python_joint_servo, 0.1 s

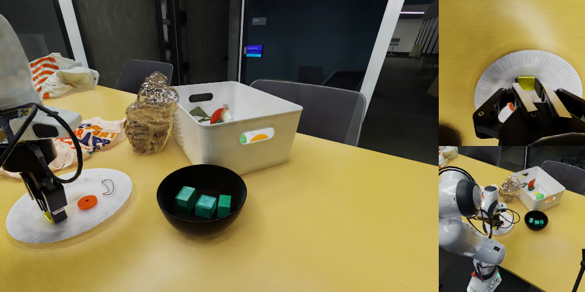R joints 3 -22 21 -171 16 150 16, 292 103 15, -1 0 -100, 13 99 0, 39. Camera 170 -333 332, 78 42 -47, 48 -88 1
arm.servo_j([0.053, -0.380, 0.363, -2.986, 0.279, 2.619, 0.273])
arm.gripper.move(0.039)

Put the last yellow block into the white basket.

arm.servo_j([0.055, -0.387, 0.362, -2.992, 0.283, 2.617, 0.271])
arm.gripper.move(0.000)
